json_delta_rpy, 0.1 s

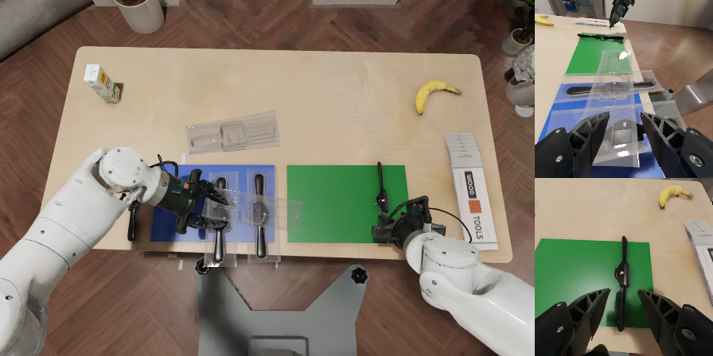R 456 -240 70, 54 5 -84, 9 -100 0, 42. L 439 164 69, -15 -72 -68, -99 10 12, 45. Camera 293 32 854, 29 3 -96, 7 -100 -1

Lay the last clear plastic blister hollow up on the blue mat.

{"left": {"position": {"x": 0.0, "y": 0.5, "z": 0.0}, "grip": 0.37}}
